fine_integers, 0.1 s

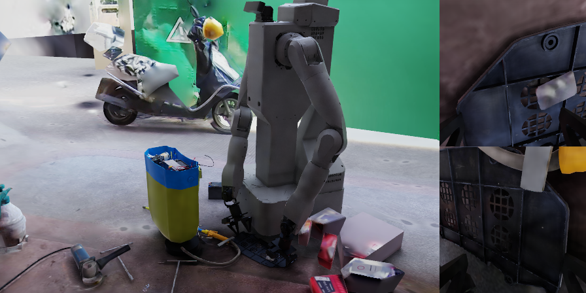R 237 135 41, -18 55 -82, 39 -72 -57, 89. L 149 390 22, 5 -22 -97, 35 -91 22, 89. Camera 942 1776 1176, -31 -89 -34, -94 33 0
23736,13513,4062,-24604,-5762,663,8904,14872,38978,2224,28688,5302,169,8929

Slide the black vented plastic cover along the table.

23684,13598,4104,-24590,-5753,682,8904,15509,36734,2292,28454,5174,118,9000
